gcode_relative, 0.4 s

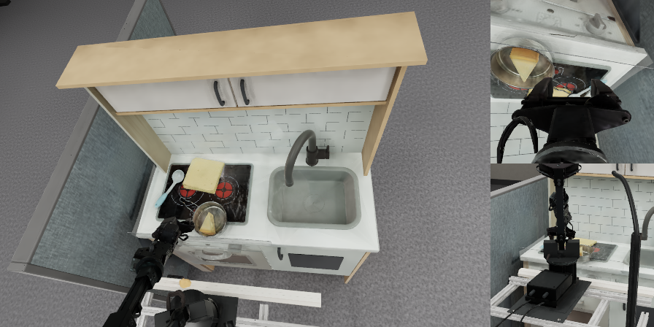R 198 90 145, 54 26 -80, -32 94 9, 56. Camera 8 -250 828, 47 23 -85, 14 -97 -19

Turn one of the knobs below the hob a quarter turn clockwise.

G91 G1 X-37.2 Y9.4 Z-17.5 A-3.6 B-4.6 C0.7 S56.0
